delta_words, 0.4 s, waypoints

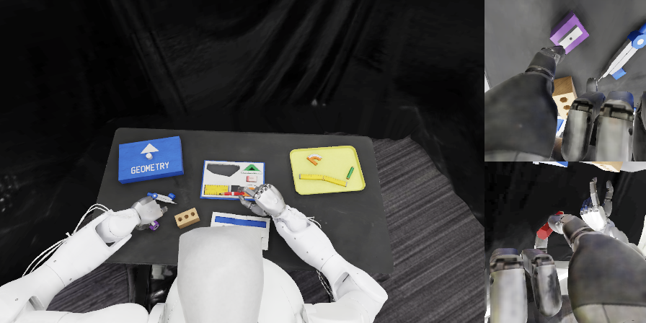R -10 1009 350, -86 32 40, 3 81 -58, 12, tips -40 -86 194, -40 -103 194, -22 -77 99, -3 -78 93, 16 -85 82. L -336 1074 281, -22 96 20, 60 -3 80, 50, tips -53 63 200, -54 123 199, -28 75 100, -8 77 94, 9 86 86. Camera 1154, 0 90 43, 100 0 0

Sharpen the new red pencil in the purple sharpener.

R right 0 tipaway 0 close 11t500500500i500500500m500500500 L left 16 down 7 near 6 tipaway 3 cw 3 tipleft 6 open 2t500501500i500500500r500500500l500500500
